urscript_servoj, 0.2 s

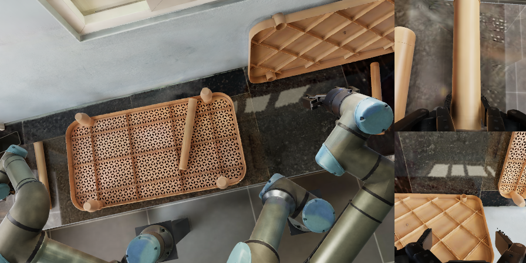R joints 45 -126 110 -95 -71 -41, 377 -383 540, 47 1 -88, -1 100 1, 87. L joints 136 -35 72 -114 -80 42, 352 954 30, -28 -2 -96, -7 100 0, 40. Camera 140 -49 1546, 20 7 -98, -21 -97 -11
servoj([0.7849, -2.1976, 1.9232, -1.6579, -1.2321, -0.7203]) # right
rq_move(2) # right
servoj([2.3794, -0.6184, 1.2482, -1.9892, -1.3896, 0.7338]) # left
rq_move(138) # left

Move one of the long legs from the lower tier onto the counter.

rq_move(0) # right
servoj([2.3787, -0.6152, 1.2515, -1.9949, -1.3895, 0.7328]) # left
rq_move(253) # left
